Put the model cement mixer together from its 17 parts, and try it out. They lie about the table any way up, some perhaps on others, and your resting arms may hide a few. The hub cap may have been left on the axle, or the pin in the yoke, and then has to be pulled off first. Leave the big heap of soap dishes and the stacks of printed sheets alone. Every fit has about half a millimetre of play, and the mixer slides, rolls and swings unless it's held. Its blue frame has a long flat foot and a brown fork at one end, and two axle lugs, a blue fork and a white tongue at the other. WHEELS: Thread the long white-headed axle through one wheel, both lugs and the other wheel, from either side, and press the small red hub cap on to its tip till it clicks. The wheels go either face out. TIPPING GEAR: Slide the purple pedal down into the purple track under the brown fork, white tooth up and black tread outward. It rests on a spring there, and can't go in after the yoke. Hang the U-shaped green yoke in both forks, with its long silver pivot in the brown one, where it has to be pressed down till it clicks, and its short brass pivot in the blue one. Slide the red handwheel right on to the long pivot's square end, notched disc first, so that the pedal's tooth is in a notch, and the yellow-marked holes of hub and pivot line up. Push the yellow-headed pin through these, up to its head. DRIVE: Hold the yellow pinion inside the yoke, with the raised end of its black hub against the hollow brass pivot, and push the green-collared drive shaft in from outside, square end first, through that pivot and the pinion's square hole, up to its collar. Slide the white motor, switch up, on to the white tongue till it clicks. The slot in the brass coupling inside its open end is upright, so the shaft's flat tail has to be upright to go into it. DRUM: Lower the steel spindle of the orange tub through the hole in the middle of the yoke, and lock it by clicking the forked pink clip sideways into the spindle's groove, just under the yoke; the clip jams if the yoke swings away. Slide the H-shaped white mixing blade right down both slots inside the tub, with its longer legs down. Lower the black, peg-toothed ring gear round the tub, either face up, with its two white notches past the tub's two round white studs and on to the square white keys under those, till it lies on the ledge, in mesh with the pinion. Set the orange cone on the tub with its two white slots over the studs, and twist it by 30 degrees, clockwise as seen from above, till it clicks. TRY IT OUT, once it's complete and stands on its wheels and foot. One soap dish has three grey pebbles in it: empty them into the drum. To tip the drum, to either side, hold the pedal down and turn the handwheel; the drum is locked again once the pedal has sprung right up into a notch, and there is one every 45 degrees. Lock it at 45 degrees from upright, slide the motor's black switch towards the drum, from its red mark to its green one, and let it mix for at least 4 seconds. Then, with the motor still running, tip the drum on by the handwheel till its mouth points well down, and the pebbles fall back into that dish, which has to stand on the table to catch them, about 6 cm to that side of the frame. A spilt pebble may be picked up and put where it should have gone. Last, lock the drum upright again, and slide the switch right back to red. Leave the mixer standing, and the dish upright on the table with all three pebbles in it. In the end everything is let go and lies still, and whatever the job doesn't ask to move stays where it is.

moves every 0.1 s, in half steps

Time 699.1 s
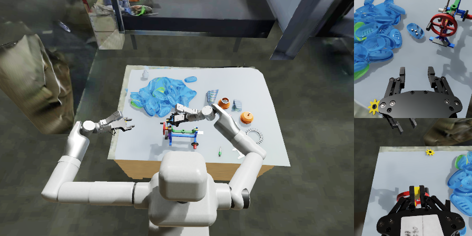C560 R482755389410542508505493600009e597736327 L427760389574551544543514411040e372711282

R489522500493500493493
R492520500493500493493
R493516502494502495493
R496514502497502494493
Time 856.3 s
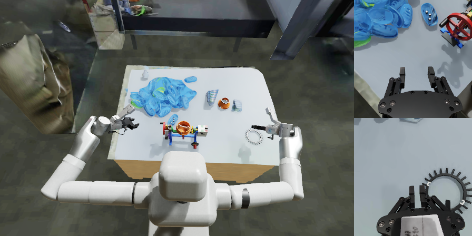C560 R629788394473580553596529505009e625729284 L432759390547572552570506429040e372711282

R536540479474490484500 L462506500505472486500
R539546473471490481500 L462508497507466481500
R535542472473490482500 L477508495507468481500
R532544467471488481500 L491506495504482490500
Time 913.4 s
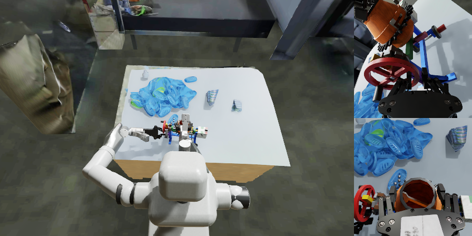C560 R508759389500548588600502499070e548781290 L476787385598518505491568427018e391745312

R500456500500470500500 L443490499
R510452501501468501500 L434484523
R513464501501470501500 L442482544
R519476507503480497500 L463482542
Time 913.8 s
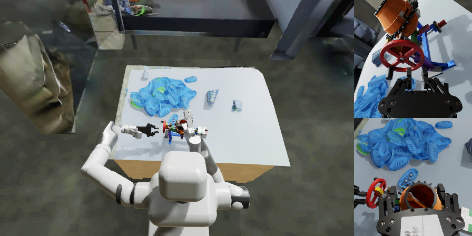C560 R508752389480548585598503521070e558779297 L465784389598519505491567427018e391742314

R520478508503484497500e579478539 L485488551500498503500e528506532
R516480504500482500500 L496488565500498503500e541508547
R526476508503484500500 L502480574501498501500
R544486514497494506500e573476513 L502486554502496513495
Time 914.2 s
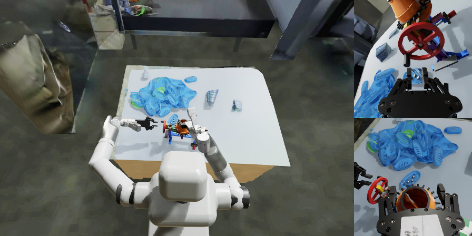C560 R511748389469548582594505533070e571775302 L464782400597522506489567426017e396742322

R569496521493506510500e572476502 L504494534502494521495
R581498525493512510500 L502492524502494524500
R551502515495508506500 L500494514500498514500
R551508513496508507500e562478487 L500494514505498513500
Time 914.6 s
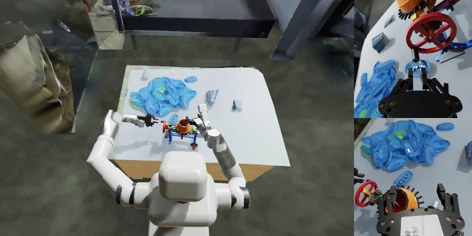C560 R522748393469549582595513528070e582772301 L464782405593535509482565426013e395739323

R561512511496506507500e583468476 L500502517508496518500
R587512516496510504500 L503494520511496521500
R554508510496508504500 L503494511506498514500
R553512506499506504500e563468468 L503494511509498514500
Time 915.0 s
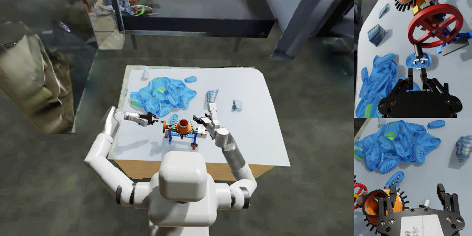C560 R534749395470549582595518524070e594768296 L464782408588546513476567430013e394736323

R561514502500504506500e581456452 L500500514513496518500
R586520505500508500500 L505496515515498519500
R552516503 L503496508509500511500
R552516500 L505496510512500511500
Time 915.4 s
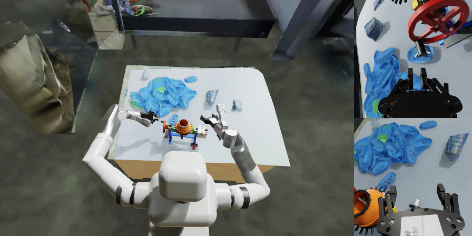C560 R545751395471548583596519522070e605761288 L465782410582554519469569435013e392734322

R562516495501502501500e552458445 L500500514515498517500
R585520498503506500500e559450432 L505496513517500516500
R556520496 L503496508512500511500
R552518491498502496500 L502498507513500510500
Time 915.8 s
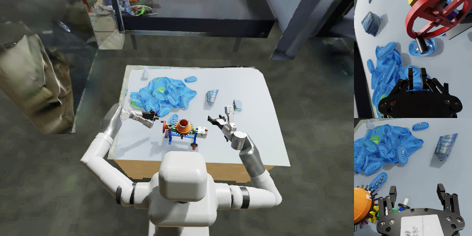C560 R557753395472546584596519521070e613755277 L465782412576560525462572442013e391733321

R560516488501500496500 L502500510517502514500
R579520486503502494500 L505500510519502515500
R552520489 L504498507512500508500
R550520482500498494500 L504498507513502507500
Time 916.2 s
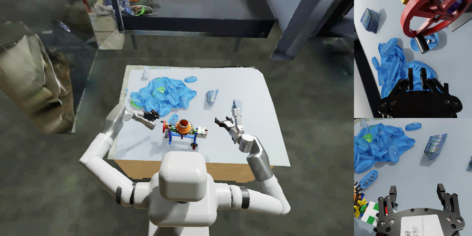C560 R568755392473545585596516522070e616750267 L466782414571563531455574450013e390732320

R559518476503492491500 L502500510517504511500
R576522472502492486500 L505500510520504514500
R549520480500496492500 L503500506512502508500
R542516476498494490500 L504500504513504507500
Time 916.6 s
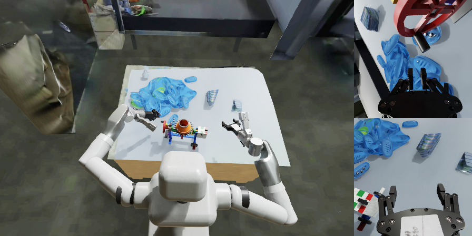C560 R578757388471545585596508528070e618745257 L467782416567565536448576460013e390732320

R536512471500490489500 L502502507519506509500
R543514472500492489500 L503504506517506511500
R531514479498492493500 L502504504512502508500
R518508490 L503502506519506509500
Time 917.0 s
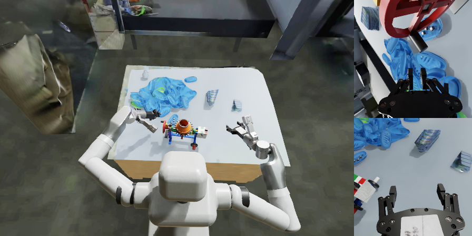C560 R584759383469547583594502534070e617742252 L467782418564564542442576472013e389732319

R507504496 L505504510529512513500
L506506508530514515500
L507504507530514515500
L507504507530516515500
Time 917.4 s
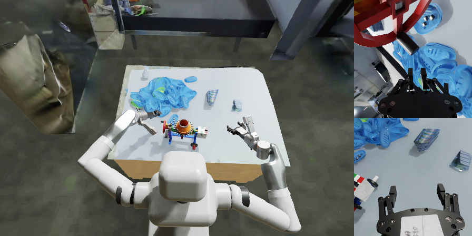C560 R585759383469547583594502534070e617742251 L468783420562561550432573496013e389733318

L507506507529518513500
L506506505529518513500
L506506505529520513500
L507506504527522512500
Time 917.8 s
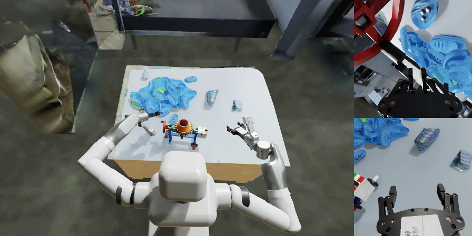C560 R585759383469547582594502534070e617742251 L469783421563556554426564521013e389733318

L504508507527522512500
L507506507527522512500
L507504507526524513500
L504502504514514508500
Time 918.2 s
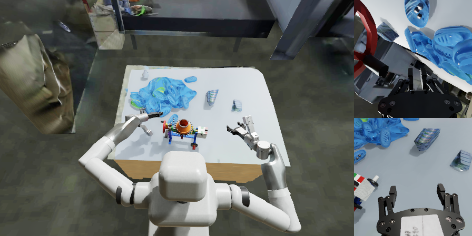C560 R585759383469547583594502534070e617742251 L470784422567552553426551543013e389733319

hold
hold
hold
L504500504510512504500
L506502505520522511500
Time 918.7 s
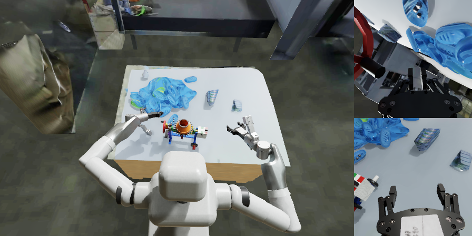C560 R585759383469547583594502534070e617742251 L471784423569551552428546551013e390733320

L506504505523526513500
L506504505523528513500
L506504505520528514500
L506504505520528514500
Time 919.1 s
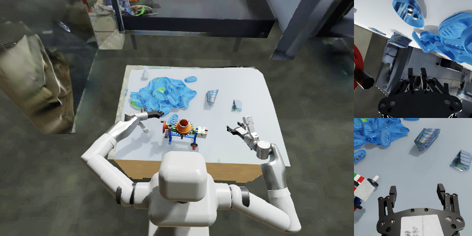C560 R585759383469547583594502534070e617742251 L472785423574550545437530571013e392731323

L506502505519528515500
L504504504517528516500
L506504505517530516500
L504504504517530516500
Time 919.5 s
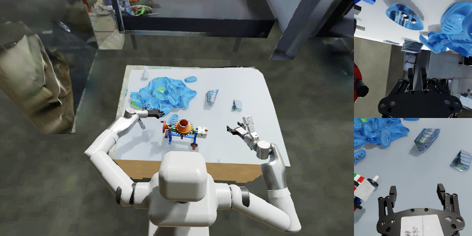C560 R585759383469547583594502534070e617742251 L474786424577553535451513586013e396729328

L503504506516528518500
L504504504515530519500
L507504504513530521500
L506502505513530521500
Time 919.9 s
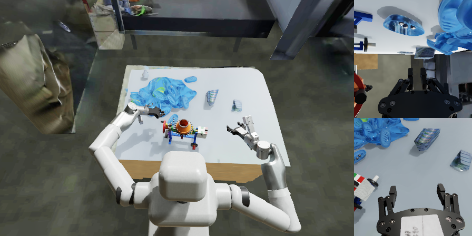C560 R585759383469547583594502534070e617742251 L474788424575561525471498596013e402726334

L504502504512530519500
L504504504511528521500
L504506501511528524500
L506504500511530524500
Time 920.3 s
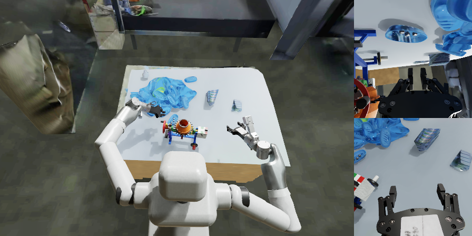C560 R585759383469547583594502534070e617742251 L475789424569571514493487599013e410722340

L504502501508530524500
L506504503506528525500e553460531
L506504503506526528500e556458528
L499506501507526531500
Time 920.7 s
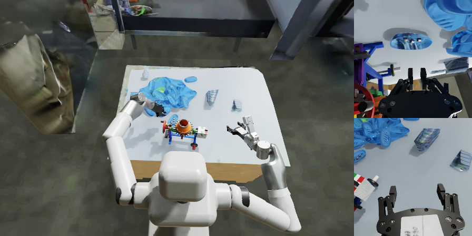C560 R585759383469547583594502534070e617742251 L476790423557582505516484597013e420717345

L500504500505526530500
L504506498505526530500
L506504500505526530500
L504504498504524531500e570474514
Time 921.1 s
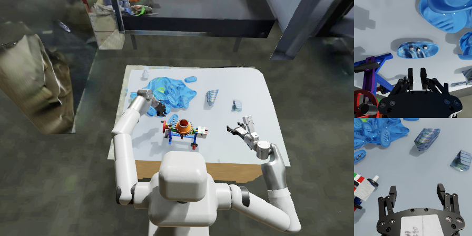C560 R585759383469547583594502534070e617742251 L477792423540592498536486592013e430714349

L511518486504518525500e547468509
L508532477503514523500
L505528477499508513500
L509520479
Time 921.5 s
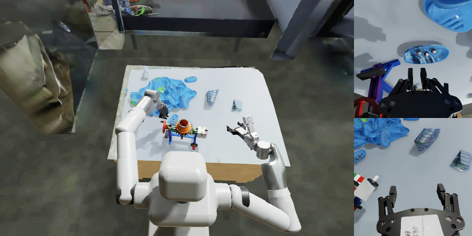C560 R585759383469547583594502534070e617742251 L479796419528596497545490589013e435709349

L505516477
L501516476e486476498
L500512483e491478497
L495510487
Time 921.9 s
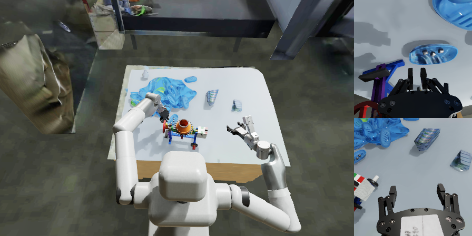C560 R585759383469547583594502534070e617742251 L480799415528596497545490589013e433706349

L500508489
L498508490
L500508489
L500508489
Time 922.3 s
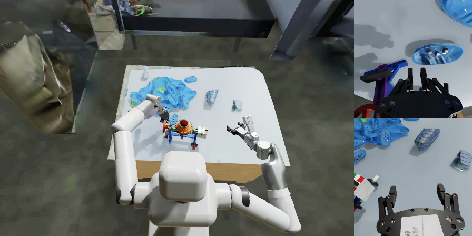C560 R585759383469547583594502534070e617742251 L480801413528596497545490589013e432706349

L498506493
L497502497
hold
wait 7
L506522497501502499500
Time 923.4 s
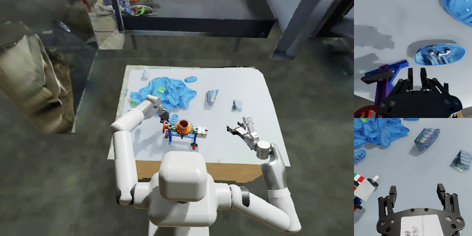C560 R585759383469547583594502534070e617742251 L480802413528596497545489588013e431706349

L511540497
L510540493
L510532495
L510528498
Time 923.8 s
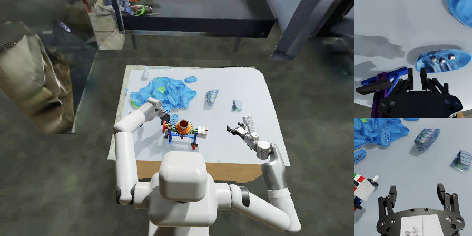C560 R585759383469547583594502534070e617742251 L481808412528596497546489588013e433709349

L511526497
L508522497
L507518498
L506516497501502501500
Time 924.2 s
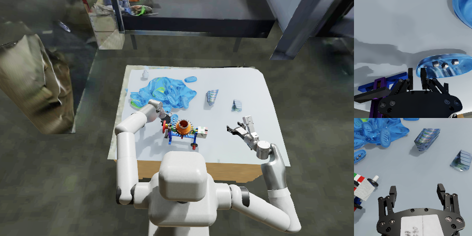C560 R585759383469547583594502534070e617742251 L482812412528596497546489588013e434712349

L507516498
L507514498
L506512497
L504508498
